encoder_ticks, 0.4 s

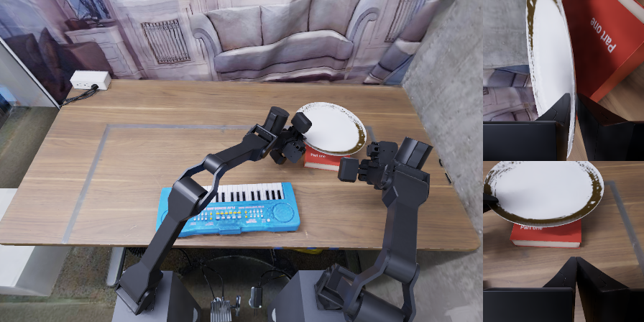R joints -29 66 53 -33 -17 -16, 309 -364 178, 72 -6 -69, -10 -99 -2, 0. L joints -40 141 112 1 20 100, 477 -227 97, 42 -79 -44, -22 39 -90, 3. Camera -114 10 822, 56 -3 -83, -1 -100 3
1714,2803,2654,1667,1850,1865,0,1593,3651,3323,2055,2271,3182,3

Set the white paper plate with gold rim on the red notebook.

1714,2803,2654,1667,1850,1865,1,1590,3668,3322,2051,2272,3187,0
